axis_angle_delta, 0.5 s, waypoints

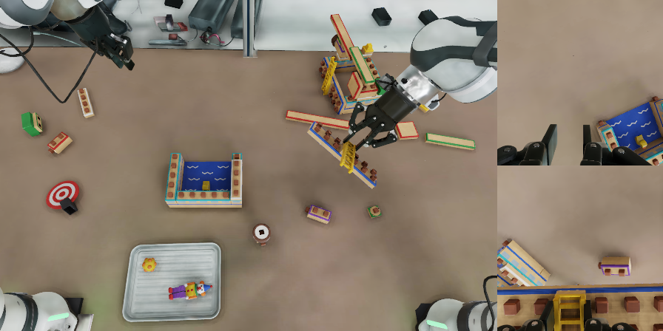R 433 -271 214, -33 54 -77, -56 -77 -30, 31. L 594 322 324, 8 -22 -97, -34 -92 18, 29. Camera 11 -1 904, 45 0 -89, 2 -100 1

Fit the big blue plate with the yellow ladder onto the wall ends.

right position: 1.9 14.1 5.6; rotation: 0.18 0.81 -0.56 32.3; gripper: 0.0
left position: -5.6 -7.6 2.8; rotation: 0.05 -0.33 -0.94 39.6; gripper: 2.8
